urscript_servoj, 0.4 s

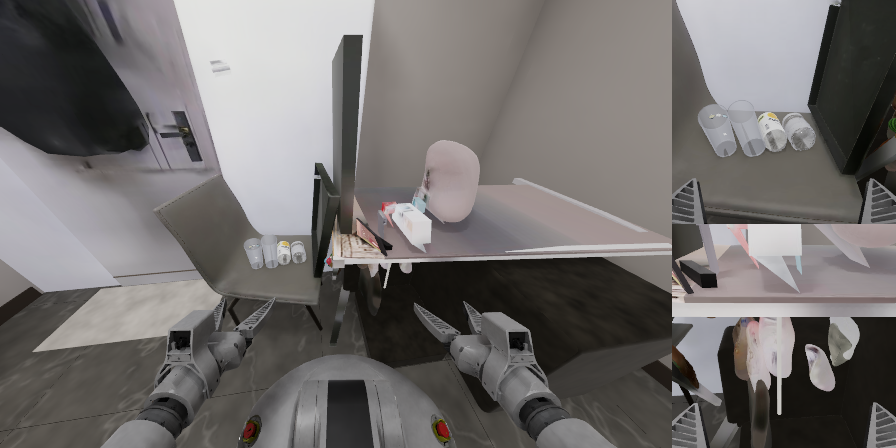R joints -128 3 8 -163 4 -18 7, 332 -252 191, 92 2 -39, 3 -100 1, 119. L joints 129 -4 -8 -164 -6 16 -7, 334 253 207, 93 -1 -36, 0 -100 3, 119. Base. Camera 37 26 648, 84 0 -55, 0 -100 0
servoj([-2.2303, 0.0484, 0.1401, -2.8387, 0.0740, -0.3069, 0.1188]) # right
rq_move(2) # right
servoj([2.2433, -0.0722, -0.1319, -2.8538, -0.1061, 0.2814, -0.1143]) # left
rq_move(3) # left
set_base([0.000, 0.000, 0.0000])

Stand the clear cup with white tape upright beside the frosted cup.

set_base([0.018, -0.009, -0.0075])
